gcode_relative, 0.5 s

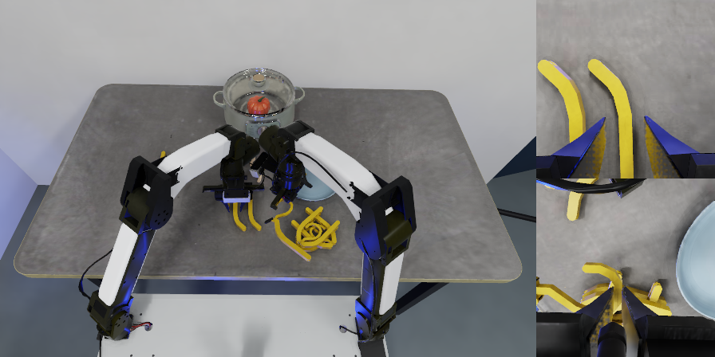R 292 -107 120, -2 -1 -100, 86 -51 -1, 6. L 311 41 38, -28 1 -96, -4 100 2, 28. Camera -151 -42 852, 57 -1 -82, 0 -100 2

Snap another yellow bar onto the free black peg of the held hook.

T1 G91 G1 X0.0 Y0.0 Z0.0 A0.0 B0.0 C0.0 S0.0
T2 G91 G1 X0.2 Y0.3 Z-17.0 A0.0 B0.0 C0.0 S28.0
